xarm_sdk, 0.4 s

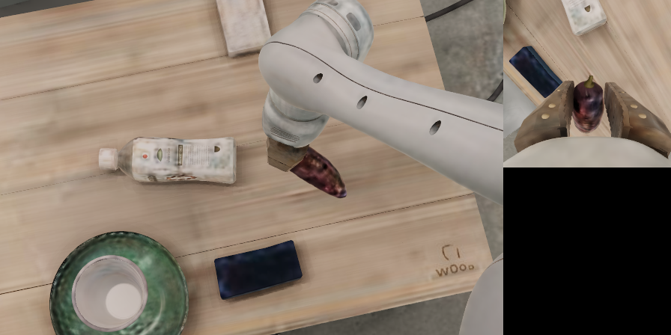R 526 -133 161, -9 14 -99, 77 -62 -16, 39. Camera 243 -11 1242, 24 -6 -97, -25 -97 0
arm.set_servo_cartesian([525.7, -132.7, 161.4, -171.0, -2.7, 50.8])
arm.set_gripper_position(223)

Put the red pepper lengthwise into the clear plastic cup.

arm.set_servo_cartesian([518.9, -117.2, 174.0, -170.2, -7.0, 52.2])
arm.set_gripper_position(68)
